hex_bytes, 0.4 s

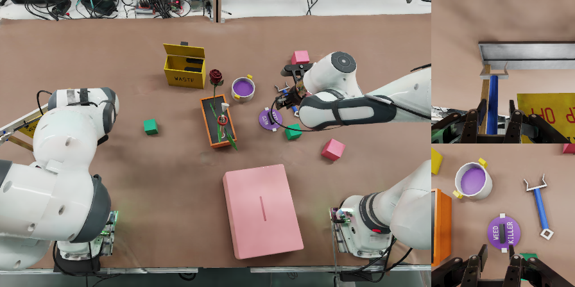R 263 894 477, -21 97 15, 96 17 22, 35. L -540 901 441, -43 70 57, -81 -3 -58, 38. Camera 1045, 0 94 34, 100 0 0

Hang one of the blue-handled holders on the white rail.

9639FB832855A027AF5E17FE8048018018097F68C9
